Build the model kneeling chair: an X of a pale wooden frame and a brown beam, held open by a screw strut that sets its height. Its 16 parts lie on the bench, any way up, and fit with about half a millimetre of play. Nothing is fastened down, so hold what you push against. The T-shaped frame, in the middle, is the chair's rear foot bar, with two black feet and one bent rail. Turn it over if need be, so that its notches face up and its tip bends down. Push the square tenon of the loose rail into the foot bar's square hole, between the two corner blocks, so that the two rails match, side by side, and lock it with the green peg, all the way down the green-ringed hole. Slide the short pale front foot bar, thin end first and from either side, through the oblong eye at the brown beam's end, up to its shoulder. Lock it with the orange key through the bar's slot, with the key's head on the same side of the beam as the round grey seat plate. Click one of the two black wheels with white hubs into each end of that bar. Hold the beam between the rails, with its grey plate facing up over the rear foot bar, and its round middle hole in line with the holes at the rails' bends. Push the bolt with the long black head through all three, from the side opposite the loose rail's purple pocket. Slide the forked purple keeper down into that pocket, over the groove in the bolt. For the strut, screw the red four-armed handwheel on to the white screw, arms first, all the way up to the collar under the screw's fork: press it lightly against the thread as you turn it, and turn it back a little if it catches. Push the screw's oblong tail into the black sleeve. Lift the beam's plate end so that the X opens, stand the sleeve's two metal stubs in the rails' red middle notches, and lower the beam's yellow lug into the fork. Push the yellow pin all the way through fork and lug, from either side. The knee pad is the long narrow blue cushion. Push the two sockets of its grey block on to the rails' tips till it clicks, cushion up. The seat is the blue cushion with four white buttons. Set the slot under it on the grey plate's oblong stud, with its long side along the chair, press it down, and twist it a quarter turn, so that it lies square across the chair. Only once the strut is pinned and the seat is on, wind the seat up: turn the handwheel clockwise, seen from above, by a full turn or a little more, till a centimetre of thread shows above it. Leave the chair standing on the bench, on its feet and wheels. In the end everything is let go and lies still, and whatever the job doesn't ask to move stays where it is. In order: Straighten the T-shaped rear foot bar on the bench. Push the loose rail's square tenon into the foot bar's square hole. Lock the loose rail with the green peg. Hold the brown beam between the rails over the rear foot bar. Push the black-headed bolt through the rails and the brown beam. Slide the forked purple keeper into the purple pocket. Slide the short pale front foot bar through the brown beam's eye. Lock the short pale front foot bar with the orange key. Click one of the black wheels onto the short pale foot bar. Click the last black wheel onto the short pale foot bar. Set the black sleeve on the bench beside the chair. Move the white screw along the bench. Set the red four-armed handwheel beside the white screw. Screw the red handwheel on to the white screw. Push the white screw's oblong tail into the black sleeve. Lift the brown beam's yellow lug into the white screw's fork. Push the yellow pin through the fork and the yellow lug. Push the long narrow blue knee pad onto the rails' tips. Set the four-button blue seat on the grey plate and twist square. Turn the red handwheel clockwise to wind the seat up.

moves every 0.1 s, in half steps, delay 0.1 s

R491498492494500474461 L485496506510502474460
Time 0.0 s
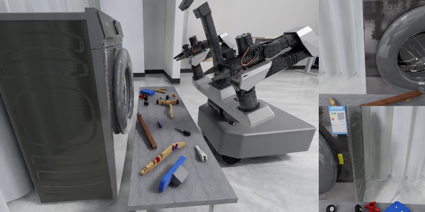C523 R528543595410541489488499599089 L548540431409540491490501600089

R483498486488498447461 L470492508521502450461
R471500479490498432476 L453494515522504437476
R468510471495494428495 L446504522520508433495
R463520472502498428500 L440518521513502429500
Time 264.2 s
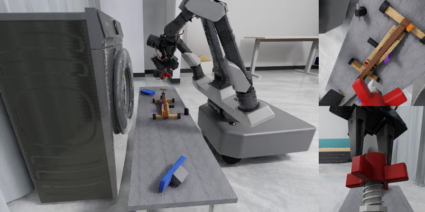C523 R505558498507517402400500492019 L506547491495578562422536449028

L499508506498538529490
L498502503495572557490
L498502503494578563490
L498502503494578563490
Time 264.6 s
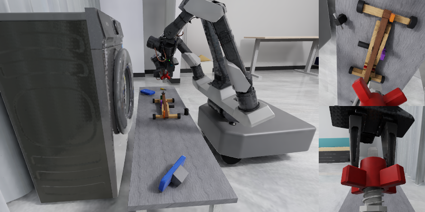C523 R506558498507518402400500492019 L506548492495579562401504487028

L498500503495578562490
L496500502495578562490
L496502502495578562490
L496500502495578562490
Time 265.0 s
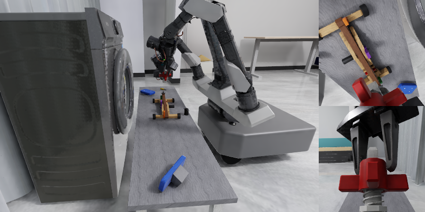C523 R506558498507518402400500492019 L506549492495579562415464539028

L498500503496578564490
L499500502496578564490
L499500502496578564490
L499500502495578562490
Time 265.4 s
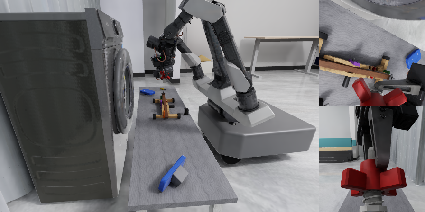C523 R506558498507518402400500493019 L506549493494578562477439575028

L499500502494578563490
L499500502494578563490
L499498502496578564490
L499498502497578563490
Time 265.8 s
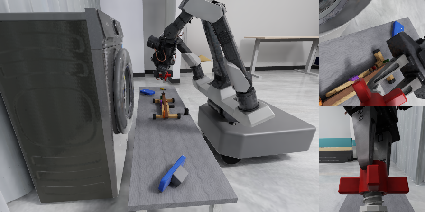C523 R506558498507518402400500493019 L506549493494578562560453565028

L499498502497578563490
L499500502496578564490
L499498502496578564490
L499498502494578563490
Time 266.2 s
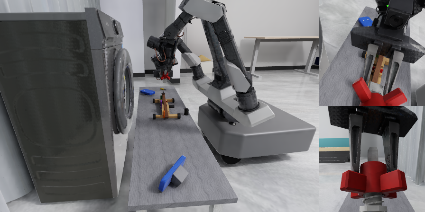C523 R506558498507517402400500492019 L506549493494578563597489522028

L499498502494578563490
L499500502495578562490
L500500500495578562490
L500502500495578562490
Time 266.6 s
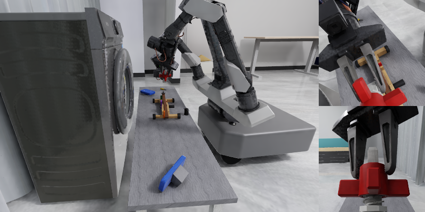C523 R506558498508517402400500492019 L506549493495578563580541456028

L500502500495578562490
L500502500495578562490
L500502500495578562490
L498502499497578563490
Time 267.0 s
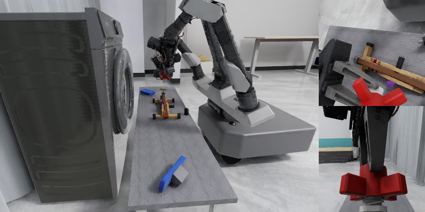C523 R506558498508517402400500492019 L506549493495578562515562423028

L498502499499542534490
L497500501501508507490
hold
hold
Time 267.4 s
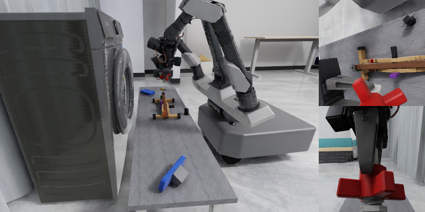C523 R506558498508517402400500492019 L506550493496578563491562422028

L498500499500500500515
L498500499500500500515
L500500500500500500511
hold
hold
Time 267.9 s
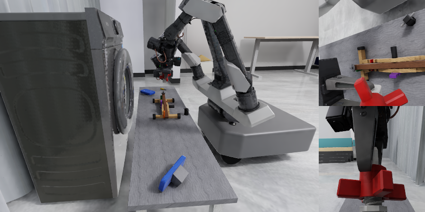C523 R506558498508517402400500492019 L506550493496578563491562422041

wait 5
L499496497
L498490495499498502500
L498492495502460471500
L499494497505426443500
L500498500504420436500
L502500501505418434500
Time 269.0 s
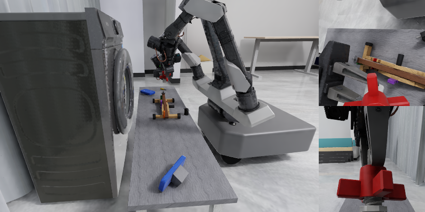C523 R506558498508517402400500492019 L506549493494578563537560429041

L500500500505418434500
L500500500505420434500
L500500500505418434500
L502502501505418434500
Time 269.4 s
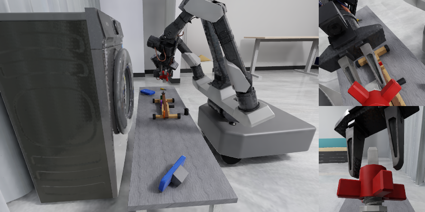C523 R506558498508517402400500492019 L506548493494578563596521483041

L502502501504420436500
L500502500505420434500
L500502500505418434500
L501502498505418434500
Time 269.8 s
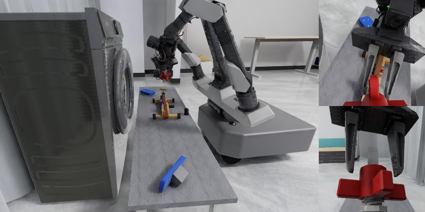C523 R506558498508517402400500492019 L506549493494578563585471544041

L503502499505418434500
L500502500505418434500
L500500500505418434500
L501502498505418434500
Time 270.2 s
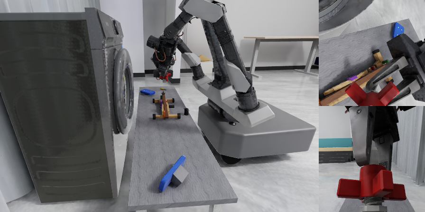C523 R506558498508517402400500492019 L506548493494578563519439577041

L501502498505420434500
L501502498505418434500
L501502498505418434500
L501502498505418434500
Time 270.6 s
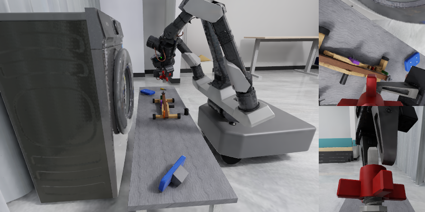C523 R506558498508517402400500492019 L506548493494578563442446561041

L501500498505418434500
L501500498505418434500
L501502498505418434500
L503502499505420434500
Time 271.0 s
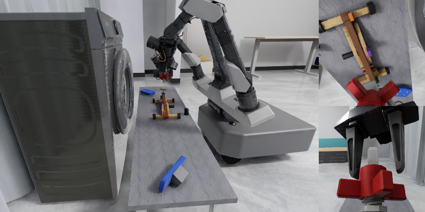C523 R506558498508517402400500492019 L506549493494578562401488506041

L503500499504456465500
L501500498501492494500
hold
hold
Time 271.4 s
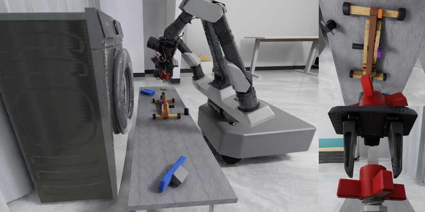C523 R506558498508517402400500492019 L506549493495578562401504487041

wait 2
L501504503498524520500
L501510507497550537500
L502510505499532522460
L502506504498506503460
